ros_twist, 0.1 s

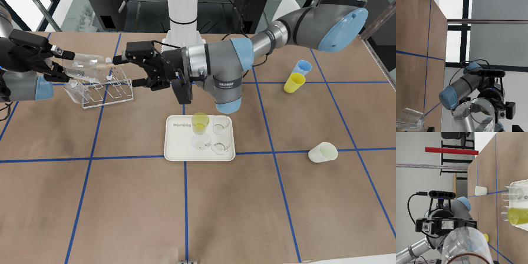R 459 -277 371, 5 98 -20, -4 -19 -98, 62. L 482 -156 366, 2 -99 -17, 8 -17 98, 88. Camera 807 4 704, -41 7 -91, 6 100 5

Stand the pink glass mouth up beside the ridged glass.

right_twist: {linear: {x: 0.022, y: 0.016, z: 0.020}, angular: {x: 0.20, y: -0.04, z: 0.04}}
right_gripper: {position: 0.021}
left_twist: {linear: {x: -0.001, y: -0.023, z: 0.026}, angular: {x: -0.14, y: -0.08, z: -0.04}}
left_gripper: {position: 0.088}
